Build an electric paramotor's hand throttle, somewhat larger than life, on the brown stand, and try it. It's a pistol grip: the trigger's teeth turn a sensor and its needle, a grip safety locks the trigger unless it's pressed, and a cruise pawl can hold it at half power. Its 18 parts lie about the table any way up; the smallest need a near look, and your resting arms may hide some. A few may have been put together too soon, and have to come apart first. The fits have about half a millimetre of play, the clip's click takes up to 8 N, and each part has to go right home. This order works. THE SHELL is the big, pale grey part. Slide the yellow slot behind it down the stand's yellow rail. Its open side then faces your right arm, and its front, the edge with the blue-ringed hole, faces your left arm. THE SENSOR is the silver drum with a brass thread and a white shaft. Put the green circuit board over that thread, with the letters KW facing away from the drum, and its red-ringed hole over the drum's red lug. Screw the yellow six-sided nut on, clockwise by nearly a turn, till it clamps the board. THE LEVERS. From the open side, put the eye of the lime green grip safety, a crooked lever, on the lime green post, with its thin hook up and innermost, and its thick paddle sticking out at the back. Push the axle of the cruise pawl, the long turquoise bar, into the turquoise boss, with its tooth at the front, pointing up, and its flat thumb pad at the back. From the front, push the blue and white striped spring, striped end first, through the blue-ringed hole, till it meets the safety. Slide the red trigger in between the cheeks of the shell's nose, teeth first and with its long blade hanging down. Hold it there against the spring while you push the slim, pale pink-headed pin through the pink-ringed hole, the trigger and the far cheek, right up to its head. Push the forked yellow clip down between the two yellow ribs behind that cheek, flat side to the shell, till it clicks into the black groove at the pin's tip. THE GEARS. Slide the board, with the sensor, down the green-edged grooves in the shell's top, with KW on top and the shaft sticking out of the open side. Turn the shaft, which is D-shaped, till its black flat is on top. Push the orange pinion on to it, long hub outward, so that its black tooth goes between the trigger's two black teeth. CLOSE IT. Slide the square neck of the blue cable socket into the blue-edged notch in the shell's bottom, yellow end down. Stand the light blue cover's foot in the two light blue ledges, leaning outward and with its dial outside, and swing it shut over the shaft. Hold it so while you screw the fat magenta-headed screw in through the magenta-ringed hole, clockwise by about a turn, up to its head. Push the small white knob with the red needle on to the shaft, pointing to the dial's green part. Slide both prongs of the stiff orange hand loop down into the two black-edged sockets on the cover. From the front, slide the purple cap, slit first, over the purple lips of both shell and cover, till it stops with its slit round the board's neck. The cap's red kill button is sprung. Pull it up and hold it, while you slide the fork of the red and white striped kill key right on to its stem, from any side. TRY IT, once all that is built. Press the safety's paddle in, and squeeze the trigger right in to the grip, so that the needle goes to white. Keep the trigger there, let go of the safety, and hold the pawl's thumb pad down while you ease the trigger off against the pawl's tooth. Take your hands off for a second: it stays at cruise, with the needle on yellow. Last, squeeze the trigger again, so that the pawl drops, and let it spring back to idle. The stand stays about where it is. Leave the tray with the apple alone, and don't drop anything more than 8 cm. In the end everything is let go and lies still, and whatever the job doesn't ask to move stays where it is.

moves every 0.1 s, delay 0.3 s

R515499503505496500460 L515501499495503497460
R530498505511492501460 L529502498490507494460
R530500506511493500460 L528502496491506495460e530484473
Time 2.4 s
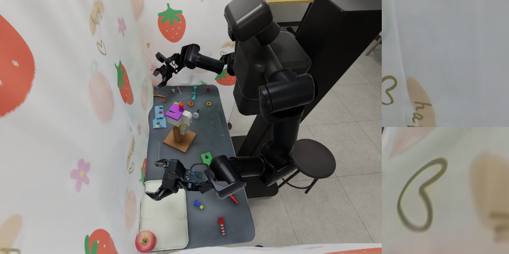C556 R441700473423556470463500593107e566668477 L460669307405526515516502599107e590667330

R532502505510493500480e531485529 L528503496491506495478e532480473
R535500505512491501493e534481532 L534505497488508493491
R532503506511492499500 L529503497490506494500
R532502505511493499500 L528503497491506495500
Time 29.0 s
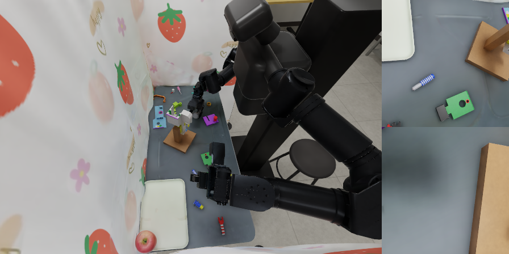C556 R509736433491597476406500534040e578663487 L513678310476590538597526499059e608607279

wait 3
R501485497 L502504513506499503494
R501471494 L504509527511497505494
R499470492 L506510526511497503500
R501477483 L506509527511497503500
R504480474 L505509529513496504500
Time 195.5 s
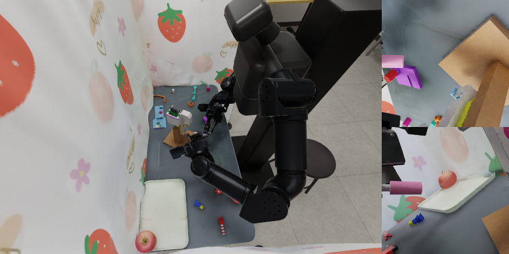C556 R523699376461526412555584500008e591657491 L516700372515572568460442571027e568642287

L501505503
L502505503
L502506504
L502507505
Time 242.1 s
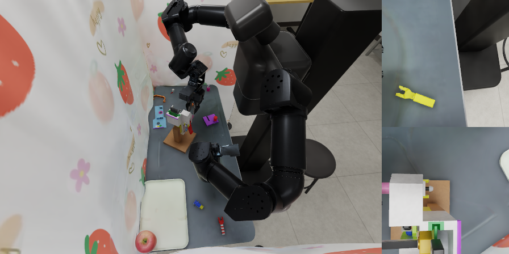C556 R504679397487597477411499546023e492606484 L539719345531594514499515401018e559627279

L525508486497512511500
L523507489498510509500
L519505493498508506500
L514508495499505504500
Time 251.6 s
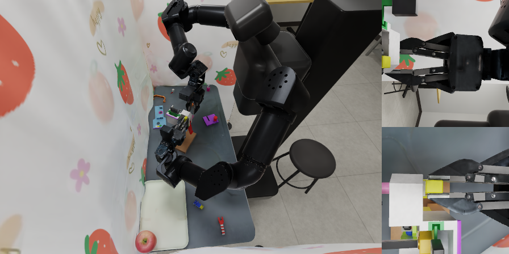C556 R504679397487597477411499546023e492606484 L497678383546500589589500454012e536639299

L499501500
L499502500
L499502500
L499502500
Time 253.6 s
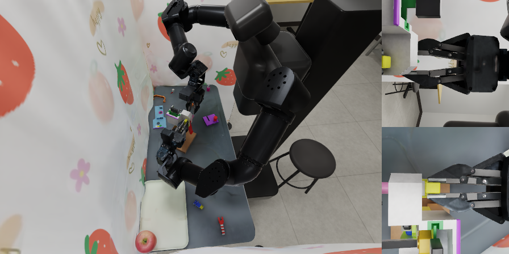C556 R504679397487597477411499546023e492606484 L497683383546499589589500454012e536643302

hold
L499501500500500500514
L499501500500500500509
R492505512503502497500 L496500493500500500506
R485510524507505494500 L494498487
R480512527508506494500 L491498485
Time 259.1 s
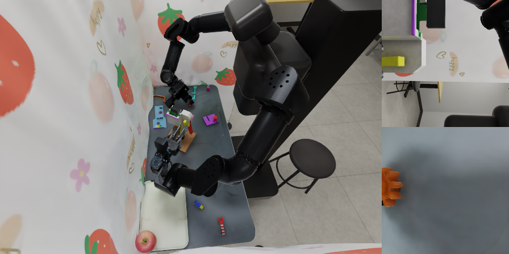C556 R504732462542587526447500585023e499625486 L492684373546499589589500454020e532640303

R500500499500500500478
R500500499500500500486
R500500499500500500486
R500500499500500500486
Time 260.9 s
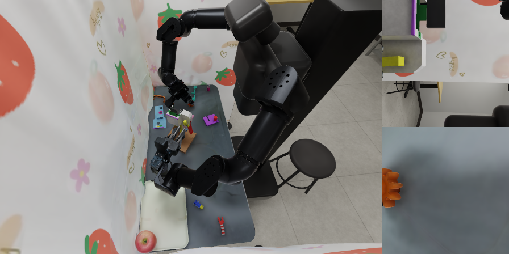C556 R504732461543587525448501585016e490611471 L492684373546499589589500454020e532640303

R499500503e499490464
R499500503e501493464
R499500503
R499500503
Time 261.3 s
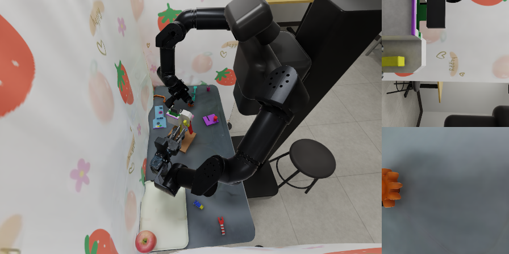C556 R504732461543587525448501585016e488606458 L492684373546499589589500454020e532640303

hold
hold
hold
hold
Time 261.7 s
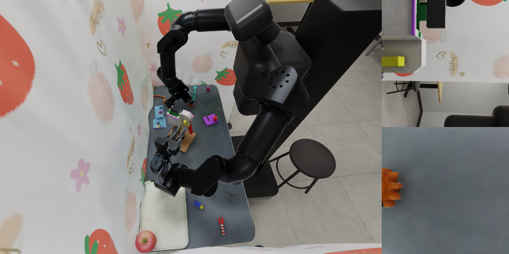C556 R504732461542587526447501585016e488604451 L492684373546499589589500454020e533640302

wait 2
R500485501499501499490 L508502494500493500500
R499470500497502498490 L516505488500485500500
R496475500498502499490e497479525 L517506487499490499500
R496483496494505497490e498491535 L518506488499490498500
R500486490487510493490 L519505488500485499500
R497485490486511492490 L525509481499483498500
R496484490487510492490 L526508483499483498500
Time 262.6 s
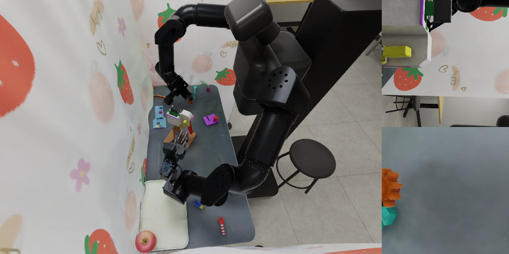C556 R504724461545586522449505586016e487598456 L496685370531500595595500469020e540638294

R497485489488510492490e505507535 L526508484500483499500
R497486489488511492490e506510536 L526509484500483499500
R499487486486513492490 L528511488500483498500
R499487487487511492490 L528511492499482498500
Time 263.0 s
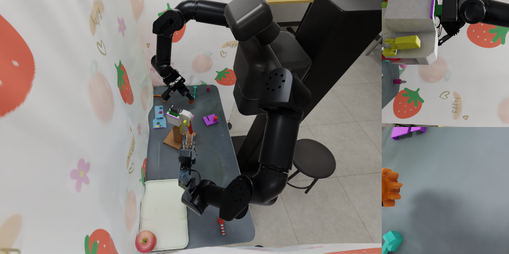C556 R504718456557582499463527589016e488597467 L503687364505500600600500495020e552634285

R499487488488511492490 L524512505499482498500
R499488488488511492490 L518512514500483498500
R499488489488511492490 L510509523501483498500
R499489489488511492490 L504507526501483499500e516511505
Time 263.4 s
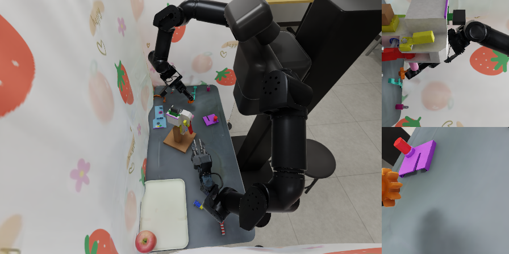C556 R503712451565572474482547586016e490601477 L511691360478502598598500522020e563632281

R499489489488511492490 L500505528501484499500e515513507
R500489488488512492490 L498504527500483499500
R500488488488512492490 L497503528500482499500
R500488489488511491490 L497502528501482499500
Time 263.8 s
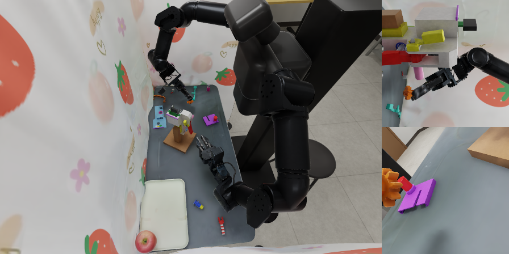C556 R503707445566557452501564577016e491605480 L513695369453502588588500547020e569635282

R499489489489511492490 L497502528501483499500
R500489489489512492490 L496503528501483499500
R499488489489513492490 L496502528501483500500
R499489489489513492490 L496502529500483500500
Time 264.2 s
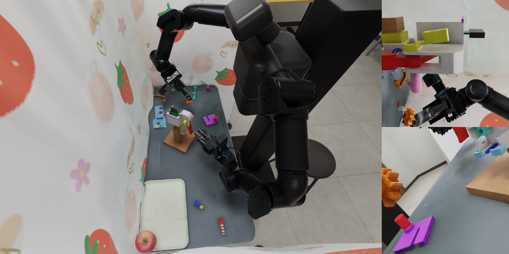C556 R502701439562538432521575562016e493610484 L511697379431504572572500569020e573642287

R499489488488512493490 L496503528500483499500
R500489488488512493490 L496502528501483499500
R499488488489513493490 L496503528501483499500e516527539
R500488488489513493490 L495504528500482500500e517527544
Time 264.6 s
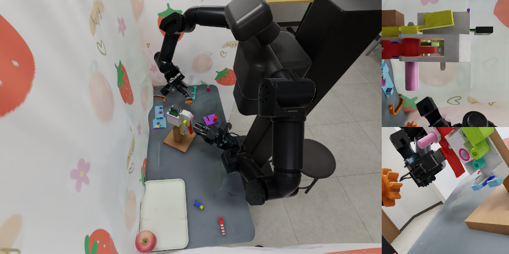C556 R501696434552519417540581543016e495614487 L508699389414504552552500586020e576652296

R499488488488513493490 L495505525500481499500
R499489488488513492490 L496504526500482499500
R499489488489513493490 L498503516500490499500
R499489488489513493490 L500502507
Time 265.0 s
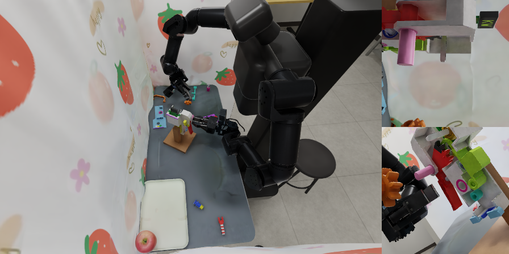C556 R500691428536500407553582521016e498618490 L505700400404504527527500596020e580662311

R498489488489514493490 L500503498
R499490487489514494490
R499491487489514494490
R497491487489514494490
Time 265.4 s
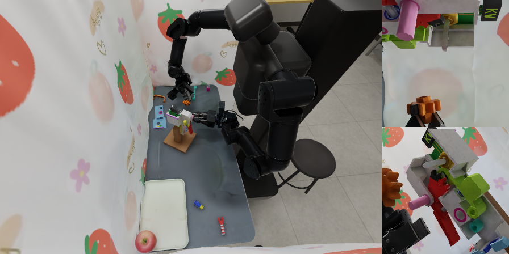C556 R499686422517481403563578496016e501623493 L504701405401505516516500599020e582667322

R497495488493509496490
R497498489497503498490
R496498490498501499490
R496499492
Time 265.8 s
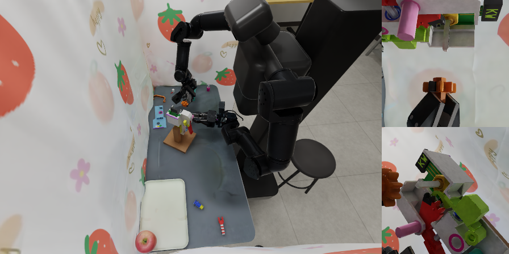C556 R497682417496466406565571472016e505627494 L504701405401505515515500599020e582667322

R497499493499501499490
R497499493
R498499493499501499490
R497499494
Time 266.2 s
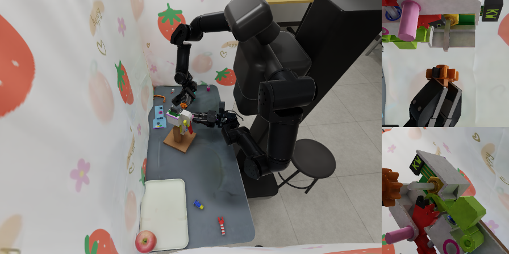C556 R496682413493464407565569469016e504629492 L504701405401505515515500599020e582667322

R499500496
R499500499
hold
hold
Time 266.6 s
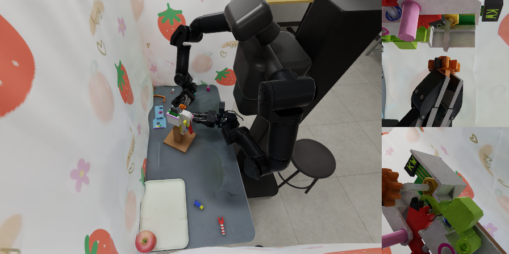C556 R495681410492463407565568467016e504630491 L504701405401505515515500599020e582667322

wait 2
R500499499
R500498498499501500490
R500498497
R500499497
R499500497
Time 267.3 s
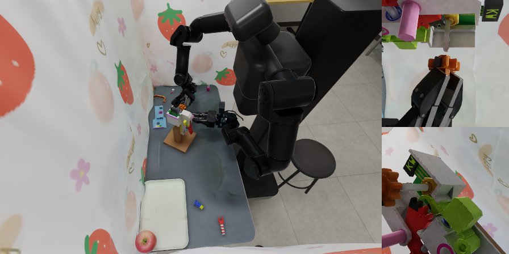C556 R494681410491463408565568467016e504630491 L504701405401505515515500599020e582667322

R499500497
R499500497
R499500498
R499500498
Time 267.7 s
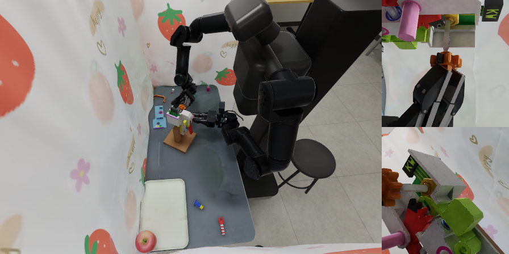C556 R494681409491462408565568466016e504630491 L504701405401505515515500599020e582667322

R498500497
R498500497
R499500497
R498500496
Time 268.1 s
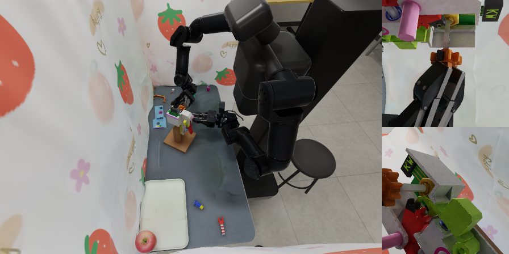C556 R494681408491462408565568466016e504630490 L504701405401505515515500599020e582667322

R497500494
R497500493
R497500493
R497500493
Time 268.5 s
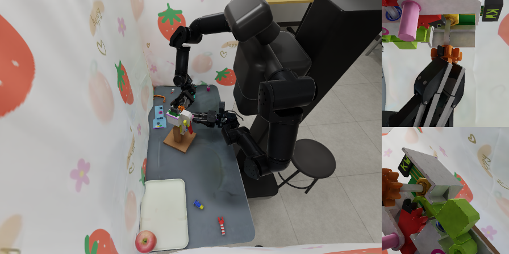C556 R493681407491462408565568466016e503630489 L504701405401505515515500599020e582667322

R497500493
R498500496
R498500496
R497500495
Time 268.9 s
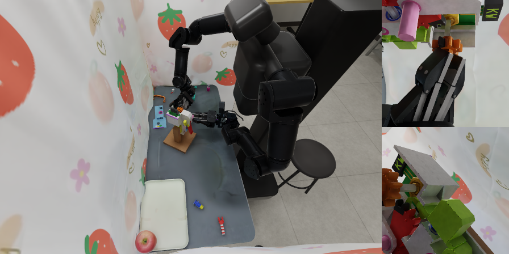C556 R492681404491462408565568466016e503631487 L504701405401505515515500599020e582667322

R497500493
R497500493
R497500493
R497500493
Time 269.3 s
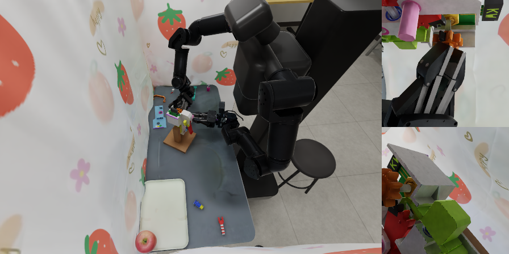C556 R490681402491462408565568466016e502631485 L504701405401505515515500599020e582667322

R498500495
R499500496
R499500497
R499500497
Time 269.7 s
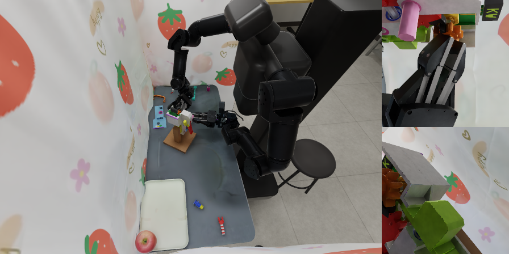C556 R489681400491462408565568466016e502632483 L504701405401505515515500599020e582667322

R499500498
R499500498
hold
hold
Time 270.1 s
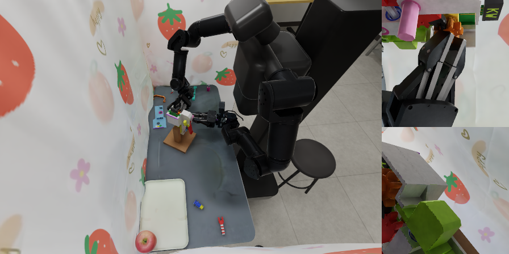C556 R489681399491462408565568466016e501632483 L504701405401505515515500599020e582667322

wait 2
R500500499500500500525
R500500499500500500525
R502506513501499501520
R504512528502497503506
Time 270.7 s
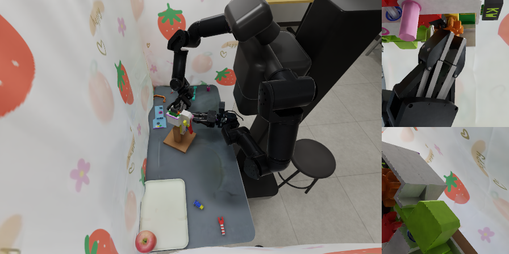C556 R488681398491462408565568466017e501632482 L504701405401505515515500599020e582667322

R502512524502498503500
R502511516505495506500
R506511514507490511500
R506511514508489513500
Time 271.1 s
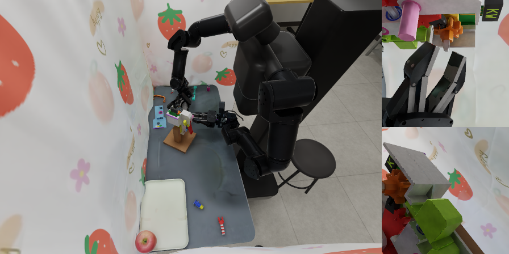C556 R490683404494463407564570468039e502632483 L504701405401505515515500599020e582667322

R506511512508489513500
R507513511508489513500
R507513510508489514500
R508513510508488513500
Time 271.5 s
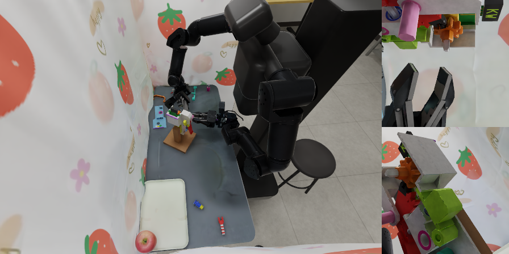C556 R493688410512473405557581484040e501630484 L504701405401505515515500599020e582667322

R508512511508488513500
R507512512508489513500e496488505
R506510513508489513500
R505509515508489513500
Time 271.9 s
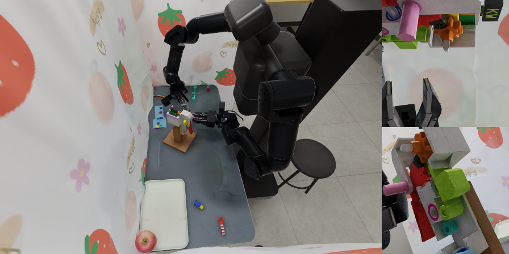C556 R497694414532488406541591503040e499626483 L504701405401505515515500599020e582667322

R504508516507489513500
R503509517508489513500
R503509517508489513500
R502507517507489513500
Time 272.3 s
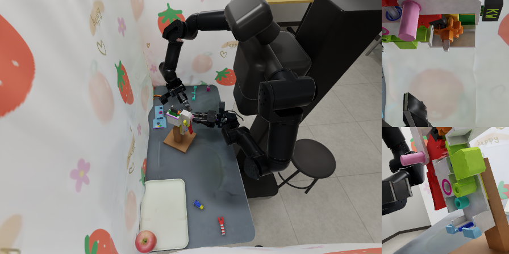C556 R501699419549507413522596519040e497621485 L504701405401505515515500599020e582667322

R502507518508488513500
R502506518508488513500
R501506518507489513500
R501506519507489513500
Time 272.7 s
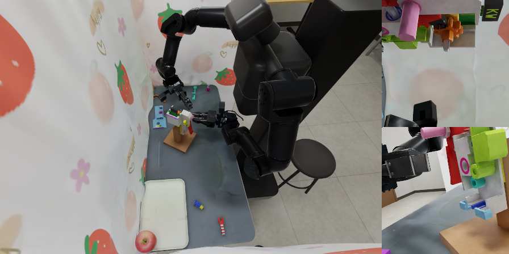C556 R503704426560527424499595533040e495615487 L504701405401505515515500599020e582667322

R501506519508489513500
R501505518508489513500
R501505518507489512500
R500505518507488512500
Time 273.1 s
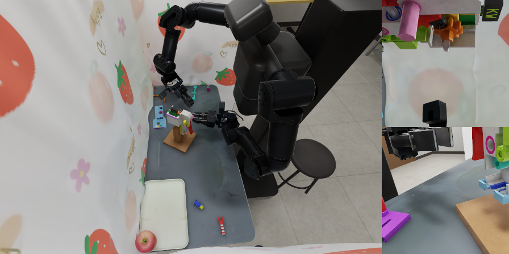C556 R504708434564547439475588541040e495608489 L504701405401505515515500599020e582667322

R500505519508488513500
R501504518508489513500
R501504518507489512500
R501505518507488512500
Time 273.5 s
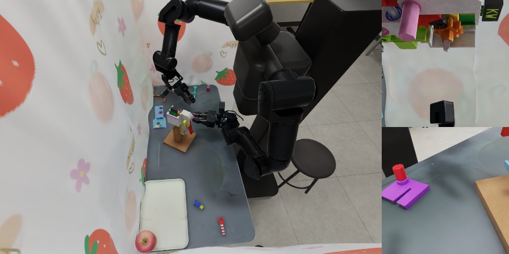C556 R505711442563565457452576545040e494601490 L504701405401505515515500599020e582667322

R501506518508488513500
R502505518508489512500
R502505518507489512500
R502505519507488512500
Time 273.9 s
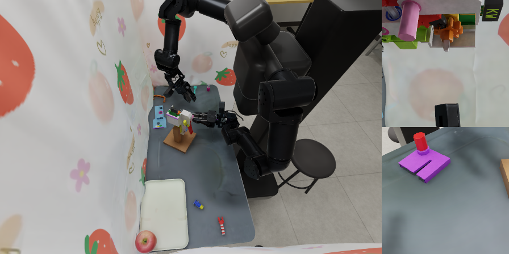C556 R505714449555580476432559543040e494596491 L504701405401505515515500599020e582667322

R503505519508488512500
R502506518508488512500
R503506517508488511500
R503507517508488512500
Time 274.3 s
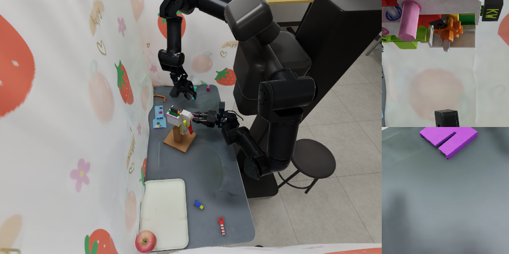C556 R505717457541591494416540535040e494592491 L504701405401505515515500599020e582667322

R503508517508488512500
R505509517508488511500e494504487
R506509516508489510500e494506486
R506505510505493505500
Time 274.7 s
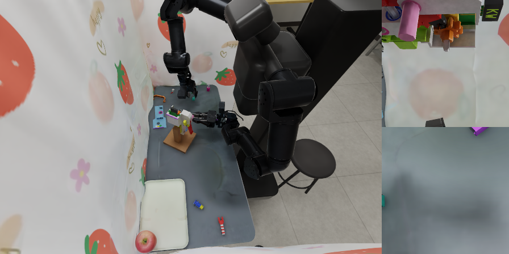C556 R505720464522597511405519524040e493592489 L504701405401505515515500599020e582667322

R506507506502496502500
R501509505501498502500
R503509505501498501500
R501508505502498502500
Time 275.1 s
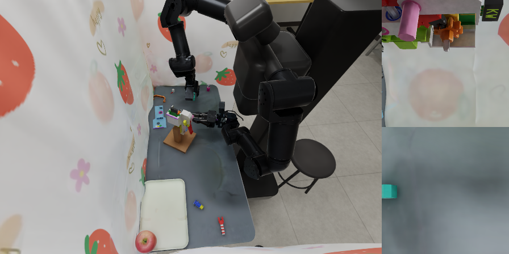C556 R506723469508597521401505512040e492594485 L504701405401505515515500599020e582667322

R502508504
R502507504501499501500
R501507504501498502500
R501506503
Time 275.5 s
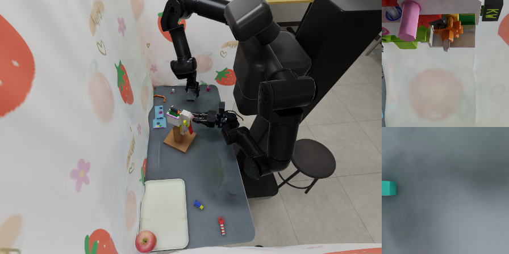C556 R506727471505597523400502510040e491597484 L504701405401505515515500599020e582667322

R502503502
hold
hold
hold
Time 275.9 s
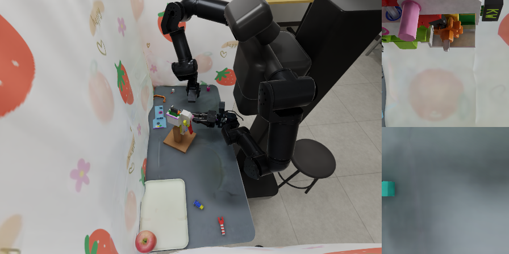C556 R506729472502597524400501508040e491599483 L504701405401505515515500599020e582667322

R500507502
R500512503
R501509503
R501508502
R500508502
R501508503
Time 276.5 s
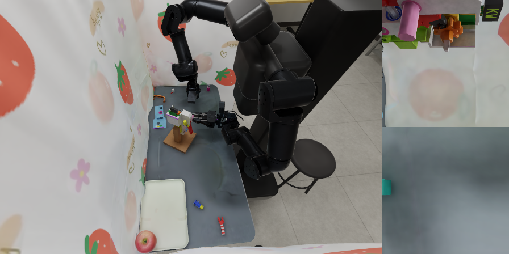C556 R506732473502597524400500508040e491601483 L504701405401505515515500599020e582667322

R501507502
R501507502
R501507502
R501506502
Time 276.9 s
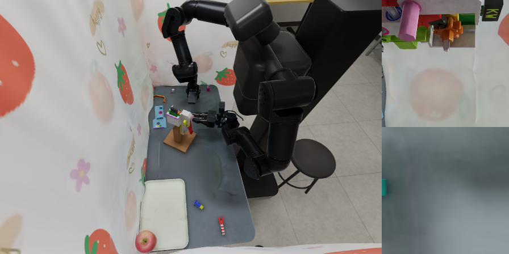C556 R506735474502597524400500508040e492603483 L504701405401505515515500599020e582667322

R501504501
hold
hold
hold
